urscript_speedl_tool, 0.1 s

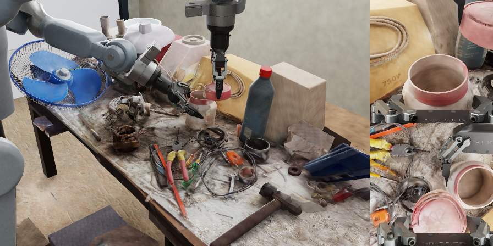R 90 475 986, 0 100 0, 0 0 100, 77. L 53 572 1053, 81 59 -4, -5 0 -100, 89. Camera 627, 0 51 86, 100 0 0

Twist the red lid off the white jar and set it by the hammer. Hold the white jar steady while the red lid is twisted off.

speedl(in_tool([-0.011, -0.150, 0.009, 0.00, -0.05, 0.50]), a=5) # right
rq_move(164) # right
speedl(in_tool([-0.093, 0.018, -0.117, 0.03, -0.01, -0.01]), a=5) # left
rq_move(137) # left
